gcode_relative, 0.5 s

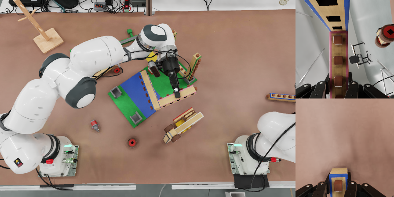R 284 -891 19, -1 1 -100, -99 12 1, 32. L 187 -108 336, -99 -17 -5, 9 -27 -96, 32. Camera -87 15 1036, 35 1 -94, -1 -100 -1

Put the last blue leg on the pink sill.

T1 G91 G1 X0.2 Y-0.1 Z16.0 A0.0 B0.0 C0.0 S0.0
T2 G91 G1 X0.0 Y0.0 Z0.0 A0.0 B0.0 C0.0 S0.0
